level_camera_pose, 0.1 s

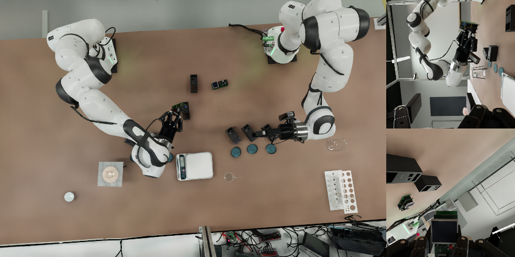R -82 1341 237, 30 27 91, -75 -52 40, 35. L 291 1237 107, -100 0 -9, 0 100 -1, 68. Camera 1525, 0 99 11, 100 0 0
R480835309530527591425448540035 L573809277400500491500600499068

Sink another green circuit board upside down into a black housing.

R482829307546514588435437543000 L573809277400500491500600500068
